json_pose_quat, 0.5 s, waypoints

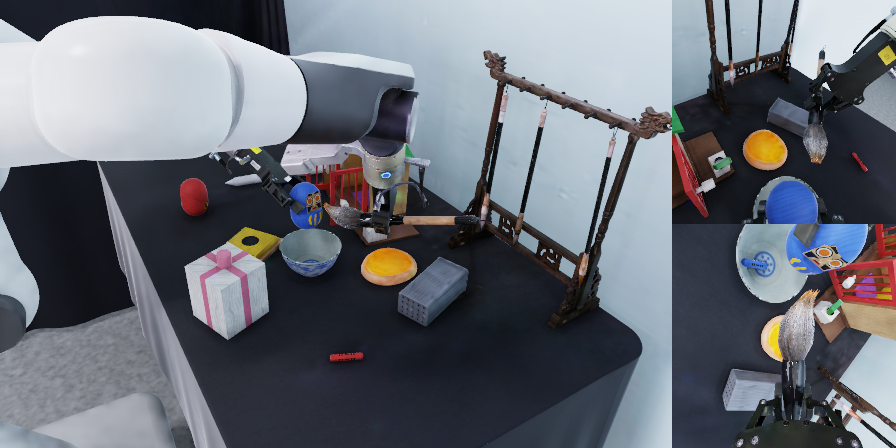R 577 -190 157, 30 38 -87, 61 63 49, 22. L 495 -41 139, 51 -63 -59, -66 -72 20, 56. Camera 178 -813 621, 38 75 -54, 90 -45 0
{"right": {"position": [0.577, -0.190, 0.157], "rotation": [0.071, 0.356, 0.900, 0.242], "gripper": 0.022}, "left": {"position": [0.495, -0.041, 0.139], "rotation": [0.243, 0.846, -0.282, 0.380], "gripper": 0.056}}

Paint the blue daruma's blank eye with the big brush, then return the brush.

{"right": {"position": [0.579, -0.194, 0.161], "rotation": [0.073, 0.360, 0.898, 0.241], "gripper": 0.010}, "left": {"position": [0.487, -0.031, 0.139], "rotation": [0.231, 0.849, -0.289, 0.378], "gripper": 0.046}}
